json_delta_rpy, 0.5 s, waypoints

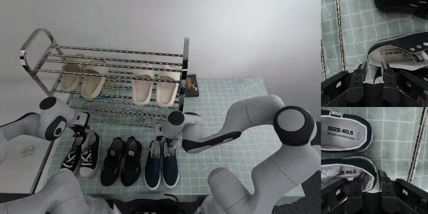R 365 -76 65, 13 9 -99, 99 2 14, 20. L 402 387 135, 10 -13 -99, -98 17 -12, 28. Camera -84 -36 1091, 55 0 -83, -2 -100 -1

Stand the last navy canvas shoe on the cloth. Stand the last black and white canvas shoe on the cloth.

{"right": {"position": {"x": -8.0, "y": -2.5, "z": 37.2}, "rotation": {"roll": -0.5, "pitch": -4.3, "yaw": 0.0}, "grip": 0.33}, "left": {"position": {"x": -47.3, "y": 4.0, "z": 59.3}, "rotation": {"roll": -0.8, "pitch": 0.3, "yaw": -0.2}, "grip": 0.32}}
